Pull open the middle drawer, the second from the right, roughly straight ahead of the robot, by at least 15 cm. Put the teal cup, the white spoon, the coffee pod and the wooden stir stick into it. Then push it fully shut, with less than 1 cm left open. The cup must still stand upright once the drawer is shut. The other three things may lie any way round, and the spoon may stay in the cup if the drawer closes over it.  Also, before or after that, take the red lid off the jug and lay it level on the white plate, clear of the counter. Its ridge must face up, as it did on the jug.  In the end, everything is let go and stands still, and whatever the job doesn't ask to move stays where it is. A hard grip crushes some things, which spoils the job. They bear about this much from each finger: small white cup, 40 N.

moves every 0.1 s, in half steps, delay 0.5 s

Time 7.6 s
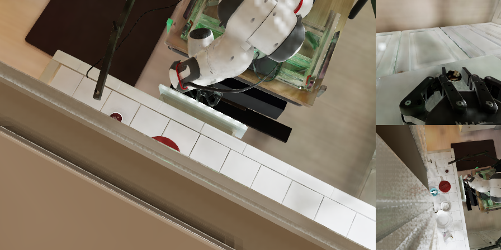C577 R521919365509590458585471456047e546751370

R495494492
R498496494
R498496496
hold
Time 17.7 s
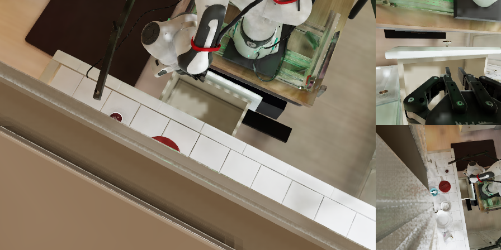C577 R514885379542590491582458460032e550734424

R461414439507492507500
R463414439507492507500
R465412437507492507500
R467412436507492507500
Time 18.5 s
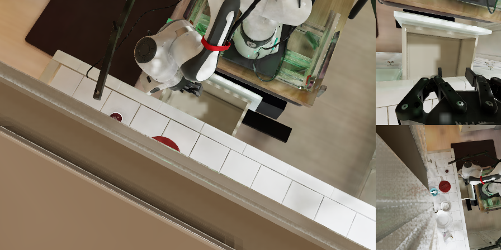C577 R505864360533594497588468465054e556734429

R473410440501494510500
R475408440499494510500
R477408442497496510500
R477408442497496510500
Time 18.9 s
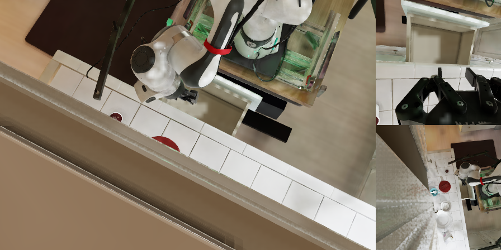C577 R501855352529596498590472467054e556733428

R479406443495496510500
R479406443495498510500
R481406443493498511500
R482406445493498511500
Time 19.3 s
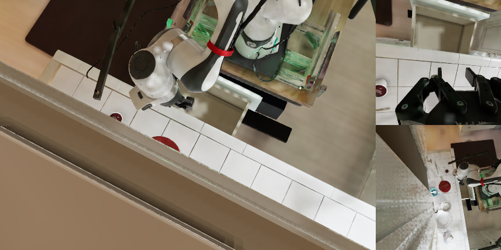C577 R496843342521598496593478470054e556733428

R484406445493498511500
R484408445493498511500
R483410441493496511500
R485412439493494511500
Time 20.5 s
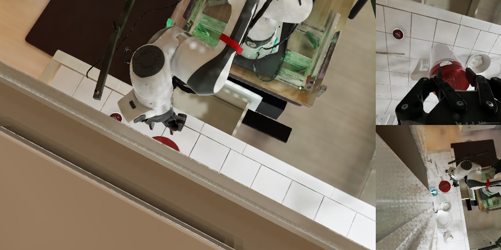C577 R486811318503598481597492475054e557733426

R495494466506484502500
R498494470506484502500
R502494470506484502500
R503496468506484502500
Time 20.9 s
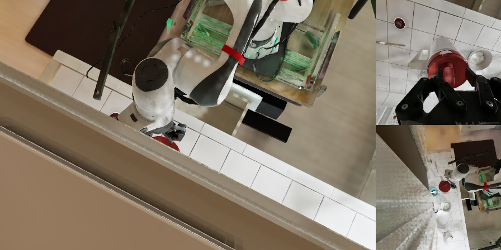C577 R485809311500598482598496480054e556733420

R503496468508484501500
R503498468508484501500
R502496474508486501500
R503496482506488500500
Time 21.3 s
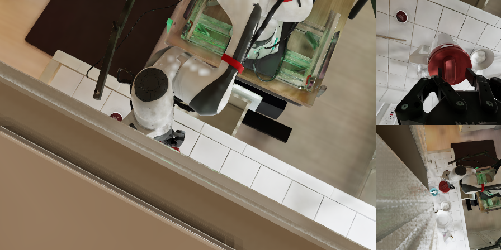C577 R483809307499599483599499485054e554733416

R503494488506490500500
R503494492506490498500
R503492492506492498500
R503494492504492498500
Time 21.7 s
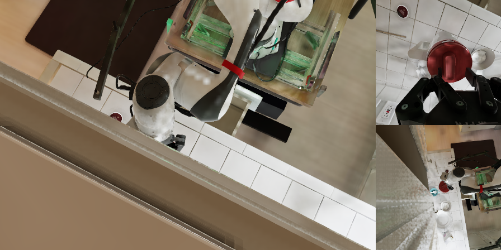C577 R484809304498599484599500488054e554733413

R503494490504494498500
R503498492
R502500494
hold
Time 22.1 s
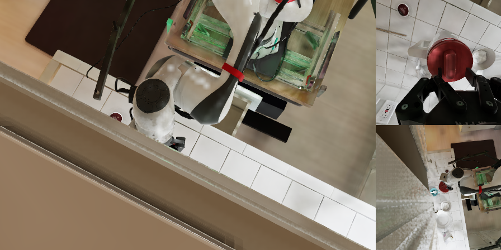C577 R483809303498599485599500489054e554733412

hold
hold
hold
hold
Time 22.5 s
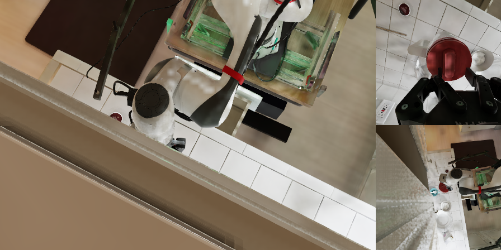C577 R484809302498599487600501492054e553733410

R504498502
R504498502
R504500502
hold
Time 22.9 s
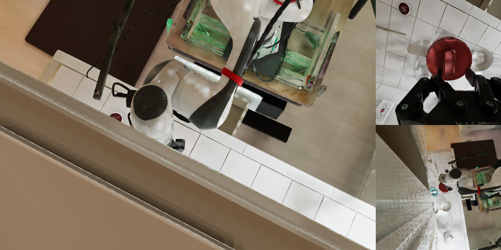C577 R483809302499599487600500492054e553734409

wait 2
R498512506498496500500
R493526507498492500500
R492540505498492500500
R492552501
R492552495
R493552491
R491538489
R491526491
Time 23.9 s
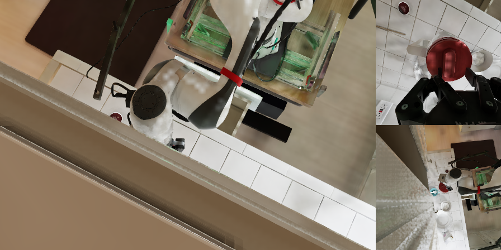C577 R484810303500599487600499495054e553734409

R491516491
R491510491
R491510493496500504460
R491510493496500504460
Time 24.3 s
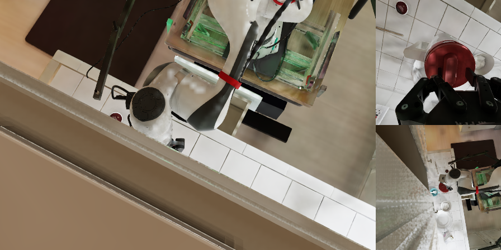C577 R484816303501599487600499496054e553734409

R494510494498500502460
R496508496498500502460
R496504498500500502467
R498502498500500500475
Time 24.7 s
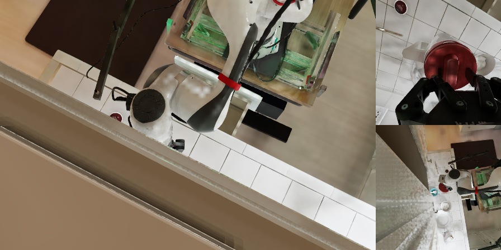C577 R484817303501599487600499496053e553734408

R500502498500500500476
R500502498500500500476
hold
hold
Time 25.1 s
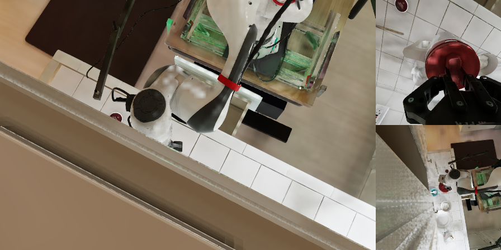C577 R483818302500599486600500496024e553734408

hold
hold
R500482500
R500464500
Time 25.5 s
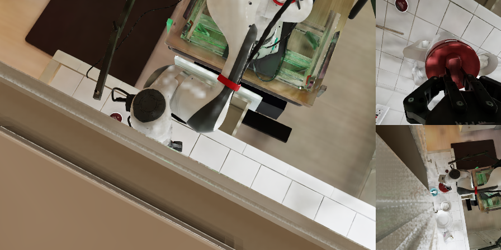C577 R483818302500599486600500496024e553734408

R500440500
R500418500
R502414504
R507416507
R507438511
R509458513
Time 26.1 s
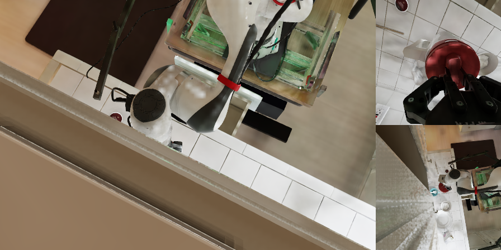C577 R482817301499599485600500496024e553734408

R509472513
R509478513
R509478513
R509478513
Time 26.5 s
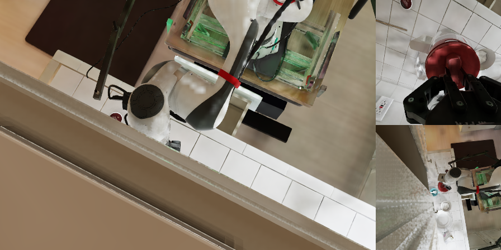C577 R482808300499599484600501496024e553734408

R507480511
R505484508
R502492506
hold
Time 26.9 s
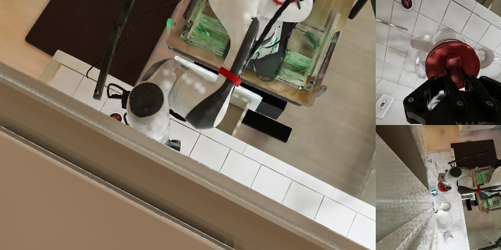C577 R482807300499599484600500496024e553734409

hold
hold
hold
hold
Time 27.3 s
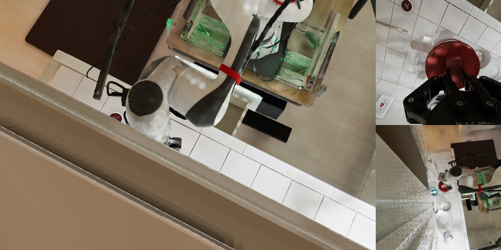C577 R483804302500599485600499496024e553734409

hold
hold
hold
hold
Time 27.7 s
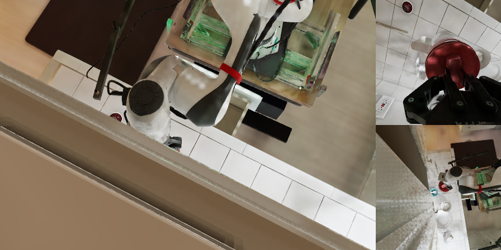C577 R483804302500599486600500496024e553734409

hold
R519496488500508500490
R540488475500516500490
R561482461500522502490
R575476454500526502490
R580476449498526500490
R580478449498528500490
R576486450498526500490
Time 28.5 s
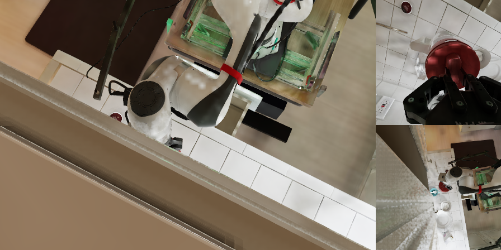C577 R484804301500599486600500493024e553734409

R574494448500524500490
R572504446500522500490
R570512444500520500490
R566524441500518502490
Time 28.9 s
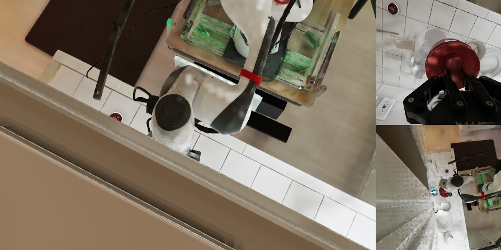C577 R495803294497599487598500481024e555733409

R561532435498514502490
R559540431498512502490
R555548431496510502490
R553554434496508502490
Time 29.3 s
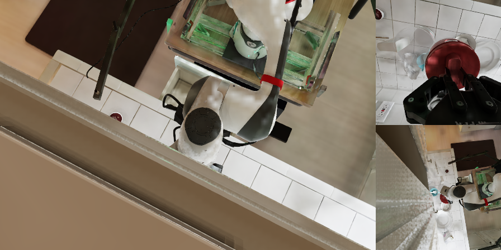C577 R510802287496599487595500468024e557733407

R551558436496506500490
R551562440
R552562442
R552564442
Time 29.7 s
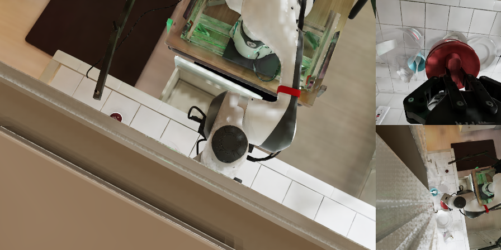C577 R520807281495599488593500463024e558734404

R554564442498502500490
R554564442
R553564440498504502490
R553562438
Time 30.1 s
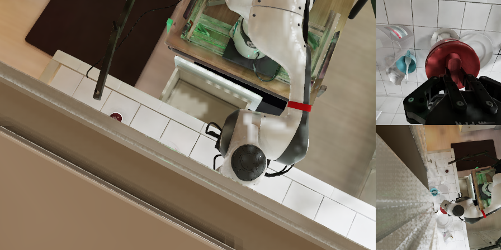C577 R529815273495599488592500460024e558735398

R553560436
R553560432
R551562432496504500490
R543568430496502500490
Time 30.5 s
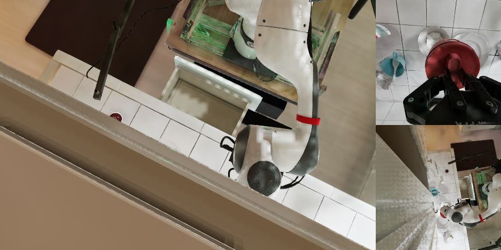C577 R538825267495599489591500459024e559737391

R533570431
R517554442
R510550447498498500490
R504544454
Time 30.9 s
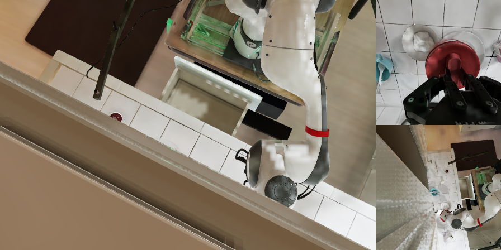C577 R548835259494599489591501458024e561741383

R502540456496496500490
R503538460
R501528466
R500524472
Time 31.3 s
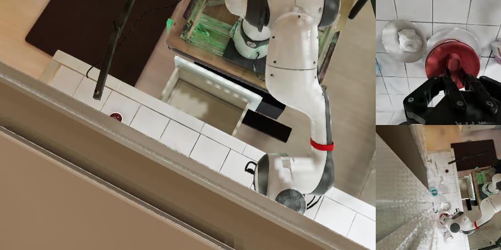C577 R553844254494599489591500458024e562744377

R500520476
R498520478
R498520480
R498522480
